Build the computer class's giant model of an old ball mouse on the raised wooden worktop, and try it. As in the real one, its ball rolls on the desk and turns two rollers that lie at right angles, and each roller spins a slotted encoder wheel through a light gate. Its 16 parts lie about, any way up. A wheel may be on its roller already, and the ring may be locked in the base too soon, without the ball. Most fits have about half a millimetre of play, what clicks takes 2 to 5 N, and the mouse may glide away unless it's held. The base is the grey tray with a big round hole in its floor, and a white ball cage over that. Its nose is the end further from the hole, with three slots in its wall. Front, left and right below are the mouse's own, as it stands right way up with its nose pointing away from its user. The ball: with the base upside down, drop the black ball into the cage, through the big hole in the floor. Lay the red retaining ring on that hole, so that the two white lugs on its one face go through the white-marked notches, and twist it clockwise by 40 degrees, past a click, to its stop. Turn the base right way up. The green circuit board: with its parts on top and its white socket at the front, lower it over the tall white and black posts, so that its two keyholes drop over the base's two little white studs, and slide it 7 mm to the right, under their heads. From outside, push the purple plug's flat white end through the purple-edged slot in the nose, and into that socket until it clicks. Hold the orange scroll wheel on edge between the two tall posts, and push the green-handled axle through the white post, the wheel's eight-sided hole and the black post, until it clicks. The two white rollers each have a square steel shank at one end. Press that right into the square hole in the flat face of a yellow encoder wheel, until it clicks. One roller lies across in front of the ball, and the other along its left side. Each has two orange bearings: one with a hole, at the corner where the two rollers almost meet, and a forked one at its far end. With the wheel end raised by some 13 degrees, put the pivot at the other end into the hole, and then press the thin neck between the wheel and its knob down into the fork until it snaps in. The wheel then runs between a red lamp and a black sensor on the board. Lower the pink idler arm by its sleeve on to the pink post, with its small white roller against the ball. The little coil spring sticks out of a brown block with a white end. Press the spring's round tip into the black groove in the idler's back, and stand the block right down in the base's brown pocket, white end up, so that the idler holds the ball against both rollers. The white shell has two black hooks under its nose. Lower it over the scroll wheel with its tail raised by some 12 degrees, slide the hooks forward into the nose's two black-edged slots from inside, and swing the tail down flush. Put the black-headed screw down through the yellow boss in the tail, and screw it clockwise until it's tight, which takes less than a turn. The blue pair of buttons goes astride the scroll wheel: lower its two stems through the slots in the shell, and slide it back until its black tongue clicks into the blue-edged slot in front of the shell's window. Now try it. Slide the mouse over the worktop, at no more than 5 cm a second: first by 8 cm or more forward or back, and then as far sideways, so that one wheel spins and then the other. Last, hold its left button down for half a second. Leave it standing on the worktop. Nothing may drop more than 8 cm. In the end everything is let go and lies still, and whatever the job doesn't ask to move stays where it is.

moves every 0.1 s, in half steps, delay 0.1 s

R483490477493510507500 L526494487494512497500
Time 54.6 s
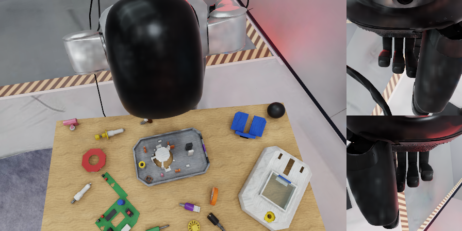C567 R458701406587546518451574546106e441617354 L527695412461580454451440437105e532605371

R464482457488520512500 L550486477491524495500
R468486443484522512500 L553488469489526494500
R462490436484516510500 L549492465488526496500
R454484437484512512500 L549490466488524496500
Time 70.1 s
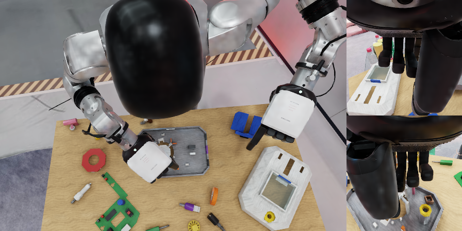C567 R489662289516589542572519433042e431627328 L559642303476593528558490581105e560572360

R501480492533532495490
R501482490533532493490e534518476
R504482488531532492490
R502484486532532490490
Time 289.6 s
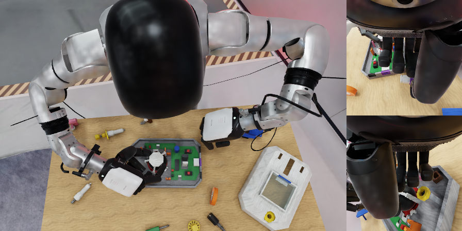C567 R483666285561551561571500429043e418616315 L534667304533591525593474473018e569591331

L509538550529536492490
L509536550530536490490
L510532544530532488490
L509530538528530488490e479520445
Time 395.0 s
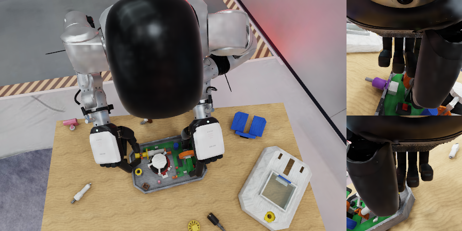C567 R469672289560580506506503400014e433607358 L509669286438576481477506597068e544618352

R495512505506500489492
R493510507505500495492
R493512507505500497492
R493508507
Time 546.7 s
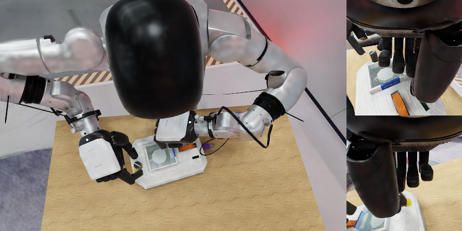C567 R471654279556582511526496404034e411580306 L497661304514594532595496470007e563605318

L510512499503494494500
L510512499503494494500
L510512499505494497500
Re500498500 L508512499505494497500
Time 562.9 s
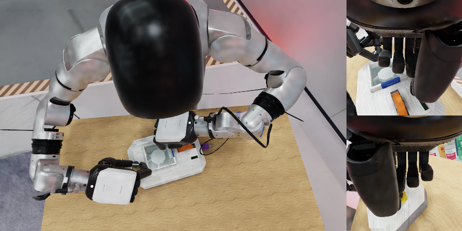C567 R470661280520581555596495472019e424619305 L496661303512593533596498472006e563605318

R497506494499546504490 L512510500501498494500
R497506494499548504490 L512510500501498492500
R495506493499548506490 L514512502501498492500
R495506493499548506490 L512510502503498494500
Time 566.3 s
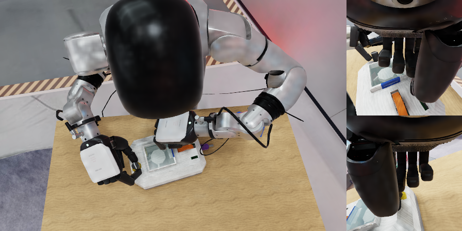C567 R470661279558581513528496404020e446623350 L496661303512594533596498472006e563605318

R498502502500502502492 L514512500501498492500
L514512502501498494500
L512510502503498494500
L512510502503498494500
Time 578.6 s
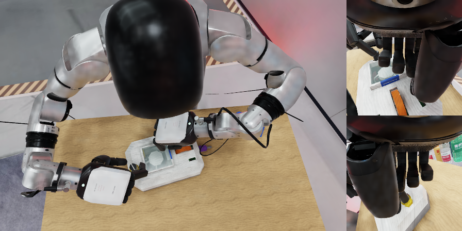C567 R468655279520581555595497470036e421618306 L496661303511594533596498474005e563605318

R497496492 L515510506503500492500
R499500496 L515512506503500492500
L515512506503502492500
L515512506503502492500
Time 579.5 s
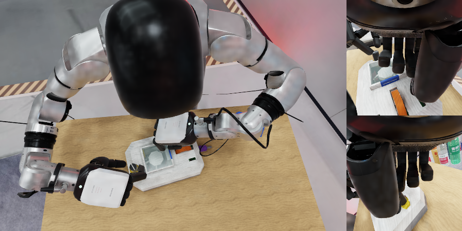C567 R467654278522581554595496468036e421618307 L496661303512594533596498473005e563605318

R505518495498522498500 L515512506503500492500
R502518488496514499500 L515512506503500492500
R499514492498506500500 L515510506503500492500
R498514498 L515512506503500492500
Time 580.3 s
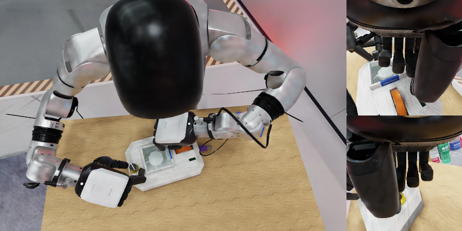C567 R468660277529581551590495458034e423621311 L496661303512594533596497473005e563605318

R502502500500500500469 L515510508503500494500
R502500500500500500469 L515510508503500494500
R502502502500500500489 L515510506503500492500
R502502502500500500489 L515510506503502492500
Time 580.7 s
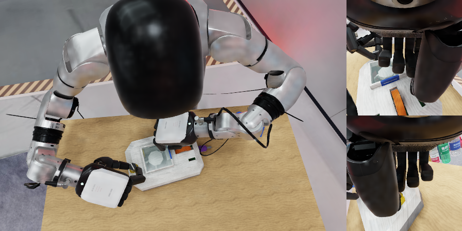C567 R468660277529581551590495458018e423621311 L496661303511594533596498474005e563605318

R502502502500500500489 L515510508503502492500
R502502502500516500490 L515512506503500492500
R499504504502532500490 L515512506503500492500
R500502502502544502490 L515510506503500492500
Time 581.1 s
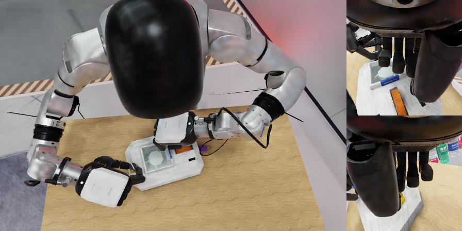C567 R468660277532581549588494453018e424622314 L496661303512594533596498473005e563605318

R500504502502544502490 L515510506503500492500
R500504502499544504490 L515512506503500492500
R498502502499544504490 L515512506503500494500
R497502504501544504490 L513510506503500494500
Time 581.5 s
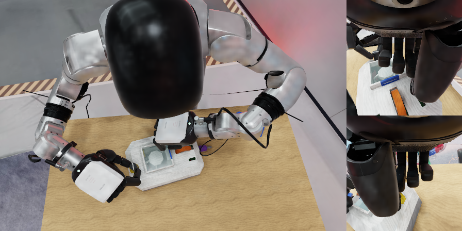C567 R468660277544581538571494430018e427625328 L496661303512594533596497473005e563605318

R499504504502542502490 L513510506503500494500
R499502504502544502490 L513510506503500494500
R499502504502544502490 L513510506503500494500
R499502504501542504490 L513510506503500494500
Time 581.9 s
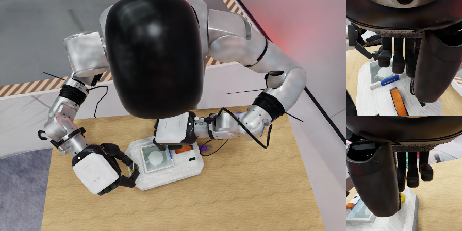C567 R467660277554581525548495413018e436626340 L496661303512594533596498473005e563605318

R499502504501540504490 L513510506503500494500
R501502504501526504490 L513510506503500494500
R502502502499510504490 L513510506503500494500
R503502505 L513510506503500494500
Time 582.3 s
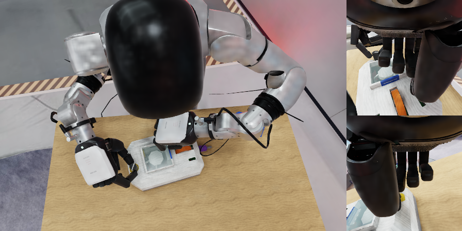C567 R467660277557581513528495404018e447625347 L496661303511594533596498473005e563605318

R503502505 L513510506503500494500
R503502505 L513510506503500492500
R504502503 L513510506503500492500
R504502503 L513510506503500494500
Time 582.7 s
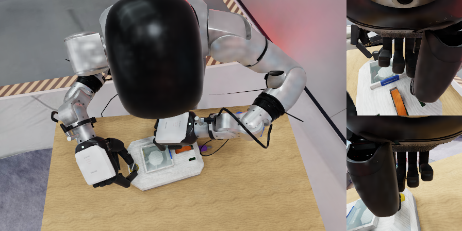C567 R467660277556582512528495404018e447625347 L496661303512594533596498473005e563605318

R504502503 L513510506501500494500
R501502504 L513510506503500494500
R502502502 L513510506503500494500
L513510506503500494500
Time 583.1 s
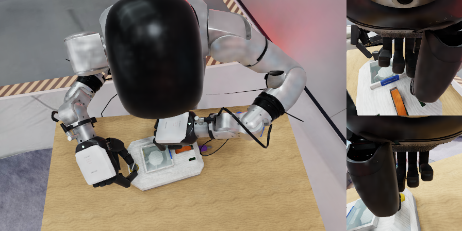C567 R467660277556582512528495404018e447625348 L496661303511594533596498473005e563605318

L513510506503500494500
L513510506503500492500
L513510506503500492500
R502500502 L513510506503500494500
R502500500498500500490 L513510506501500494500
R500500500498502500514 L513510506503500494500
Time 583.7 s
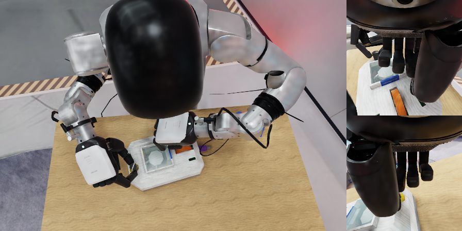C567 R467660277556582512528495404018e447625348 L496661303512594533596498473005e563605318

L513510506503500494500
L513510506503500494500
R502498498500500500493 L513510506503500492500
R502494498498500500493 L513510506503500492500
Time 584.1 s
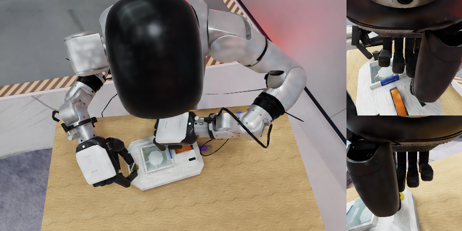C567 R467661277556582512528495404019e448625348 L496661303511594533596498473005e563605318

R502494498 L513510506503500494500
R502494498 L513510506503500494500
R503494496 L513510506503500494500
R503496496 L513510506503500494500
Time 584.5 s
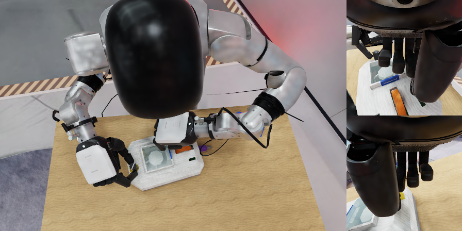C567 R467661278556582512528496404019e448625348 L496661303512594533596498473005e563605318

R502496498498498498525 L513510506503500494500
R500496498498498498525 L513510506503500494500
R500498498498500500514 L513510506503500494500
R498504500500500500506 L513510506503500494500
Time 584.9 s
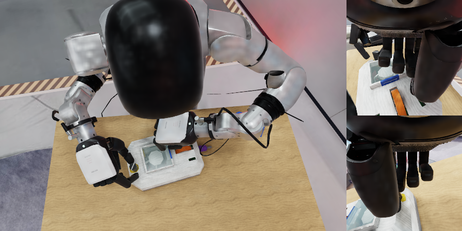C567 R468660277556582512528494404031e447625348 L496661303512594533596498473005e563605318

R498504500502500500505 L513510506503500494500
R498504502502500502505 L513510506503500494500
R498502502502500500505 L513510506503500494500
R499486504502496500505 L513510506503500494500
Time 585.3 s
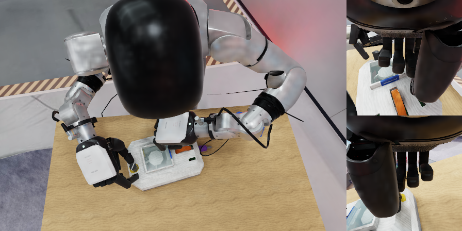C567 R468660277556582512528494404032e447625348 L496661303511594533596498473005e563605318

R501470506502490498505 L513510506503500492500
R501468504500478498500 L513510506503500494500
R502476502500468498500 L513510506503500494500
R500488502502462498500 L513510506503500494500
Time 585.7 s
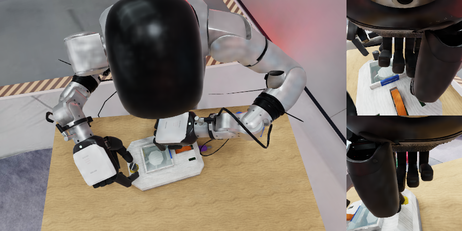C567 R468657278554582517537495407032e442625346 L496661303512594533596498473005e563605318

R502492502503462496500 L513510506503500494500
R504496503503460496500 L513510506503500494500
R502498502501462496500 L513510506503500492500
R500500502500460498496 L513510506503500492500
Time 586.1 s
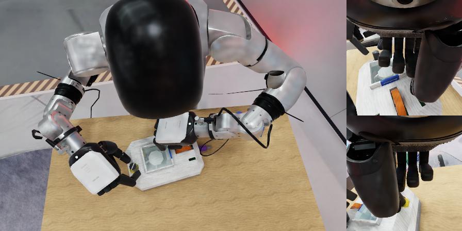C567 R468655278548582530559495419032e431625336 L496661303511594533596498473005e563605318

R500500502500462498500 L513510506503500494500
R500500500502460498500 L513510506501500494500
R498502500503462496500 L513510506501500494500
R498508500501468496500 L513510506503500494500
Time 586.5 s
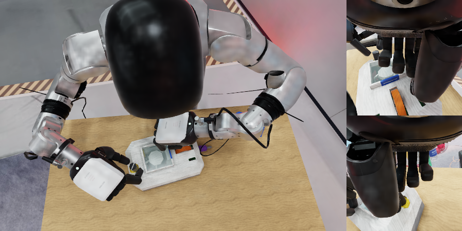C567 R468656278539582542577496437032e425623326 L496661303512594533596498473005e563605318

R498512500501476496500 L513510506503500494500
R498514498500486498500 L513510506503500494500
R495514495 L513510506503500492500
R495514495 L513510506503500492500
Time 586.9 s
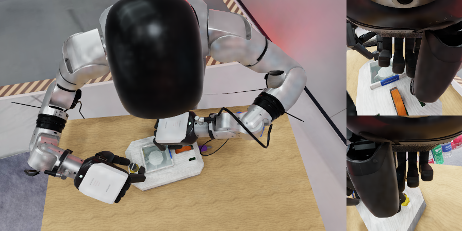C567 R469658279533581548586495449032e424623318 L496661303511594533596498473005e563605318

R495514491 L513510506503500494500
R497506490 L513510506503500494500
R497502490 L513510506503500494500
R497500490498504500469 L513510506503500494500
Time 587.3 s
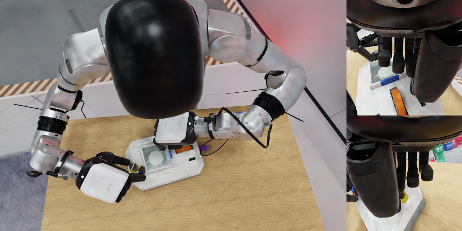C567 R468660279533581548586495450032e424623317 L496661303512594533596498473005e563605318

R497500492500504500469 L513510506503500494500
R497496490498504500488 L513510506503500494500
R497496490498504500488 L513510506503500494500
R497496492498504500488 L513510506503500494500
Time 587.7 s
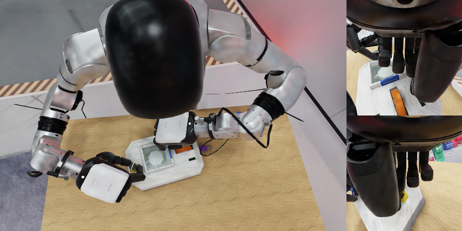C567 R468661279533581548586495449018e424623318 L496661303512594533596498473005e563605318

R497498492498518500490 L513510506503500494500
R497500494498530500490 L513510506503500494500
R497500495498540502490 L513510506503500494500
R497500495499540504490 L513510506503500494500
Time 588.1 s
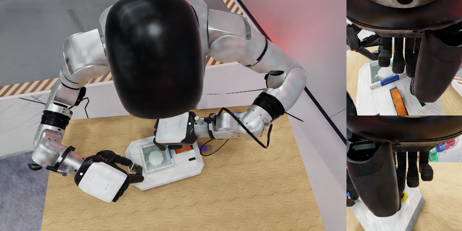C567 R468661279539581544580495440018e426625323 L496661303512594533596498473005e563605318

R496500497499540504490 L513510506503500494500
R495500495499538504490 L513510506503500492500
R494500497497538504490 L513510506503500492500
R494500497497538504490 L513510506503500494500
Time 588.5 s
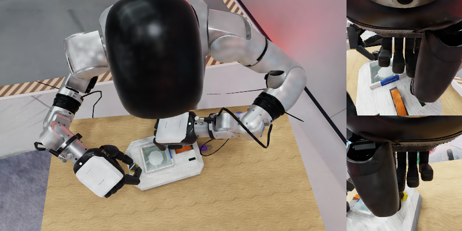C567 R469661279549580534563495422018e433626334 L496661303512594533596498473005e563605318

R494500499499540504490 L513510506503500494500
R494500499499540504490 L513510506503500494500
R494500499499540504490 L513510506503500494500
R494500499499540504490 L513510506503500494500
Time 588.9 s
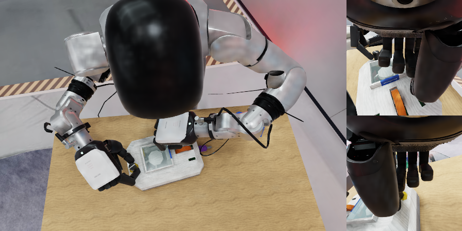C567 R468661279555581521542495409018e442626343 L496661303512594533596498473005e563605318

R494500499499524504490 L513510506503500494500
R496500499499510504490 L513510506503500494500
L513510506503500492500
L514510504501500492500
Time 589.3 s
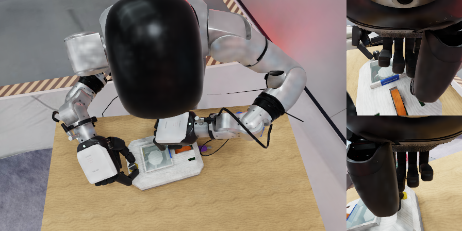C567 R468661279557581514529496405018e449625347 L496661303511594533596498473005e563605318

L513510506503500492500
L514510504503500494500
L514510504503500494500
L514510504501500494500
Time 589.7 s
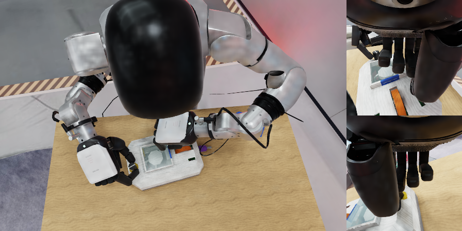C567 R468661279557581514530496405018e449625347 L496661303512594533596498473005e563605318

L514510504501500494500
L514510504501500494500
L513510506503500492500
L513510506503500492500
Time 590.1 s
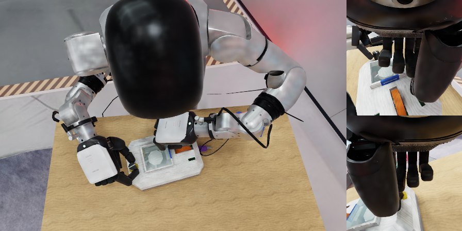C567 R468661279557581514530496405018e449625347 L496661303512594533596498473005e563605318

L513510506503500494500
L514510504503500494500
L514510504503500494500
L513510506503500494500
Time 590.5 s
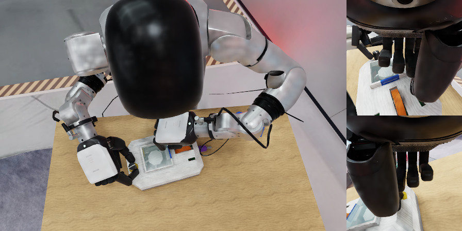C567 R468661279556581514529496405018e449625347 L496661303512594533596498473005e563605318

L514510504501500492500
L514510504501500492500
L513510506503500492500
R500500500500500500514 L513510506503500494500
